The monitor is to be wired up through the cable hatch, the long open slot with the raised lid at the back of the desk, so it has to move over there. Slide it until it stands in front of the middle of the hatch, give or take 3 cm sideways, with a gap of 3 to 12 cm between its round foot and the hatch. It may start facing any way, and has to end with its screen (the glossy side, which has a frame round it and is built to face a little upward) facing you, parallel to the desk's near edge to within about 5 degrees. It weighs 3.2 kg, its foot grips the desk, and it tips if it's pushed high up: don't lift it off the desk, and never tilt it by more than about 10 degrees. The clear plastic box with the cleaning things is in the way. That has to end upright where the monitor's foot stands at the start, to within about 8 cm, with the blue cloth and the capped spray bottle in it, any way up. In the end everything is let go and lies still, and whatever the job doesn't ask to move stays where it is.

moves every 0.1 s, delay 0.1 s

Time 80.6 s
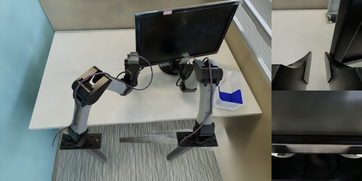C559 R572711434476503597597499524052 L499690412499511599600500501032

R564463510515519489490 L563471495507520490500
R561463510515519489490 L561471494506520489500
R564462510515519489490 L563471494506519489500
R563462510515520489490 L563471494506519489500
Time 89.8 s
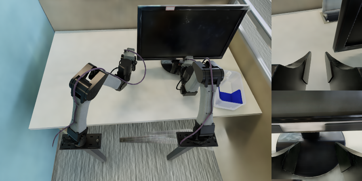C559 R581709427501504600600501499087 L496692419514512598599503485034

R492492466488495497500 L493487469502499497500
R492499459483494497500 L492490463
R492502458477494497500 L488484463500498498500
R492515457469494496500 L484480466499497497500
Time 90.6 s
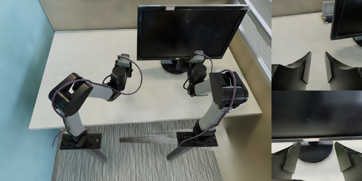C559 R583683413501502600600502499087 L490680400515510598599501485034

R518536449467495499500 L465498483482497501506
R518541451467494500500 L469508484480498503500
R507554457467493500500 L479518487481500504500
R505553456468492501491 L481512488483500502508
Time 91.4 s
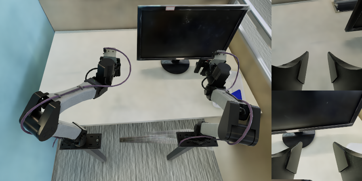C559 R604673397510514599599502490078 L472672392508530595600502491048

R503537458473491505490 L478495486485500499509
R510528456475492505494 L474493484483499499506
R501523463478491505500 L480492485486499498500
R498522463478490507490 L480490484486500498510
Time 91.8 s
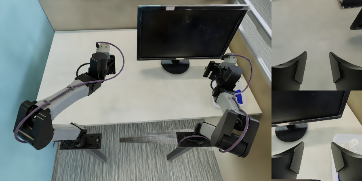C559 R614673389514521597599501486069 L465667390506538592600501493056

R499525461478490509490 L476492481484500499510
R505523457478491510494 L471489480482499499506
R495522462480490510500 L478489482485499498500
R491521463481489511490 L478490479484500499511
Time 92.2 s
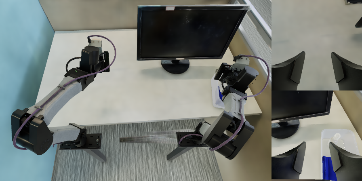C559 R625670381517526595598499482059 L456662387504546589600500496066

R492521462482489513490 L475492476482501499511
R499519459482491513494 L469488474481500499507
R491520466484490514500 L475489477484500499500
R487523468484489516494 L477491474483501500510
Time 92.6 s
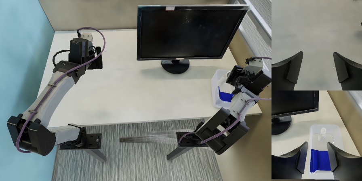C559 R635666373521530593598496479050 L447656384501555583600499499077

R488526467484489519494 L475493472481502500510
R495522463485491519500 L469489472480501500506
R486521470487490519500 L476494476482502499500
R483520472488489520500 L479498475480503499500
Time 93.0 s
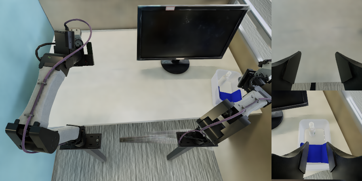C559 R646665364524536590597495476044 L437648380498562578600500502086

R483519472489489521500 L478500472478503499500
R489517469490491522500 L474494472478502498500
R481516475492490522500 L480496474480502498500
R474516480494489523500 L485499473481503497500
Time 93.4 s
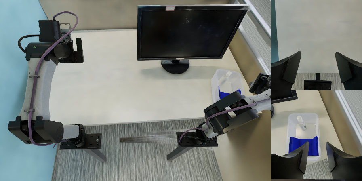C559 R657665356526542587596495474044 L428642377496571570600502504086

R470515484496489523500 L490503474482503497500
R470513485497491523500 L490503477484502496500
R467512488497491523500 L493503479485502496500
R464510492498491523500 L495503482487502496500
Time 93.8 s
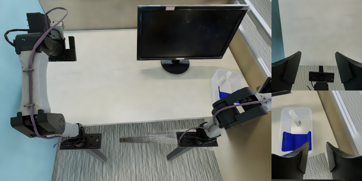C559 R663666351525546585597495475044 L423640373495577564600503504086

R463510494499491523500 L497504483488502496500
R461510495500492523500 L498504484489501496500
R461510496500492523500 L498504485489501496500
R461508497500492523500 L498503487490501496500
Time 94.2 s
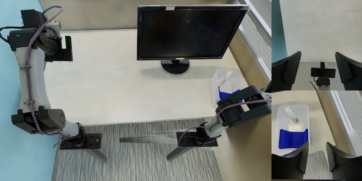C559 R666666348524548584597495475044 L420638371495580560600503503086

R462507497500492522500 L498503487490501496500
R460508498501493523500 L499504488491501495500
R456508500501493523500 L502505488492501495500
R455509502502492523500 L503507489492501495500
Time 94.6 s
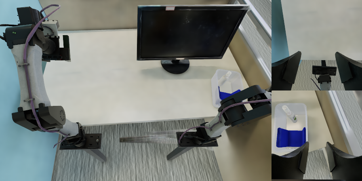C559 R668666346524549584597495475044 L417637370495582558600504503086

R455508503502492522500 L504507490493501495500
R455507503502492522500 L504506491493500495500
R455507503502493522500 L504506492493500496500
R457508502502494522500 L504505493494500496500
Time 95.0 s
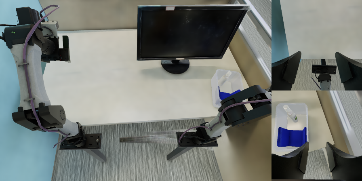C559 R668666346522549584597496477044 L418638369496583556600503503086

R459510501501495522500 L503505493495500497500
R462511499499497521500 L502502494497500498500
R467511498498498520500 L501501497
R470511497497499518500
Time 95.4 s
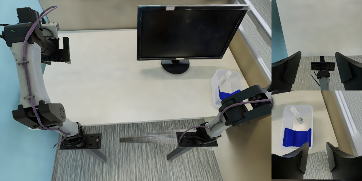C559 R664665347516547587598501481044 L418639367499585552600500502086

R475510496497500516500
R478510496497500514500
R482508496497500511500
R485506497498500509500
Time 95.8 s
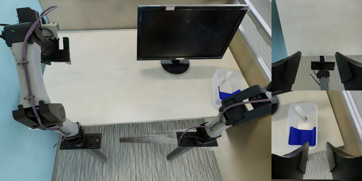C559 R661666347512549586598508481044 L418639367499586552600500502086

R489505497498501507500
R492503498499501505500
R496502499
R498502499
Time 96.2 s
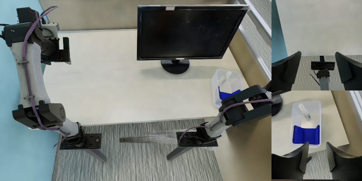C559 R658667346510550586597513481044 L418639367499586552600500502086

hold
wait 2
R500504505
R501508510
R502516519
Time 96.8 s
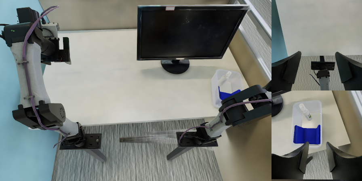C559 R658667346509550586597514481044 L418639367499586552600500502086

R506523526
R510527532
R515529535500503497500
R517527532500503497500
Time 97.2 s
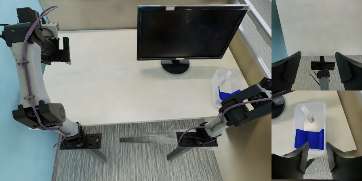C559 R656673355505550586597518484044 L418639367499586552600500502086

R519527532500504496500
R520526534500504496500
R518526533501504496500
R517528533501504496500
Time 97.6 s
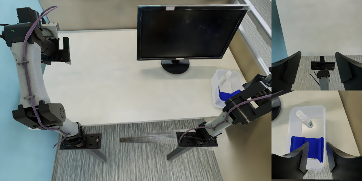C559 R658681365505551586597518484044 L418639367499586552600500502086

R517529531501505495500
R515530524501504495500
R513530517501504495500
R511530509501504495500
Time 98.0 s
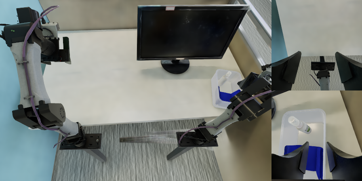C559 R659691374505552586597519483044 L418639367499585552600500502086

R509530506501503495500
R507526505501502495500
R507522505501502495500
R507514505502502494500
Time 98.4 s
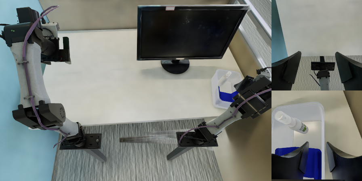C559 R660699375506552585596519481044 L418639368499585552600500502086

R506508504501502495500
R506505503501502495460
R506504503501502496460
R505505502500501497474
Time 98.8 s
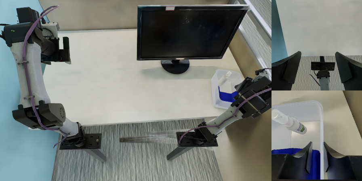C559 R660701375508551586597518481022 L418639368499585552600500502086

R504504502501501497483
R503504502501500497483
R503504502500500497483
R503498502500500497490
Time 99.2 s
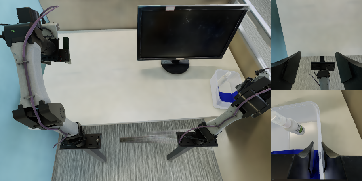C559 R661701375509550586596518480018 L418639368499585552600500502086

R503492501
R502481500
R502471500
R502460500
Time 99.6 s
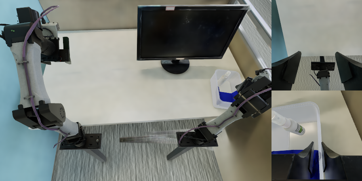C559 R661701376509550586596518480018 L418639368499585552600500502086

R502451500
R502448500501500497490
R502446502503499497490
R500454502504498497490
